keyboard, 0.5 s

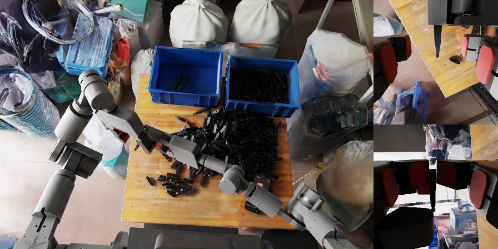R -204 1173 480, -88 17 44, 15 98 -9, 2. L -215 1152 425, 16 98 -8, 86 -18 -49, 106. Camera 1291, 0 91 41, 100 0 0

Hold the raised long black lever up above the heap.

R> d21 r8 w13 x2 L> d12 r11 s47 q18 j4
